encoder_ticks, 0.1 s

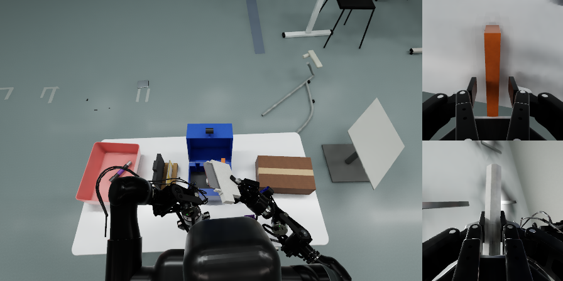R joints 2 -23 55 103 -26 36 21, 329 -71 327, 51 72 48, -25 65 -72, 19. L joints -102 7 34 -99 -27 0 40, 215 76 58, -17 -4 -98, 26 -97 0, 44. Camera 32 2 1157, 49 -1 -87, -3 -100 -1
2073,1789,2679,3222,1755,2453,2283,19,886,2125,2433,924,1741,2043,2509,44

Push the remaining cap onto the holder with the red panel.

2073,1789,2679,3222,1755,2453,2283,0,893,2119,2438,928,1745,2046,2503,44
